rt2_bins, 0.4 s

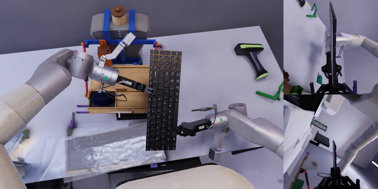R 239 -113 161, -5 100 3, -52 -6 85, 4. L 373 -72 244, -42 -85 -31, -52 -6 85, 4. Camera 124 29 848, 38 -9 -92, -22 -98 0

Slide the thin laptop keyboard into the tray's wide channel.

0 128 128 128 128 128 128 182 128 128 128 128 128 128 255
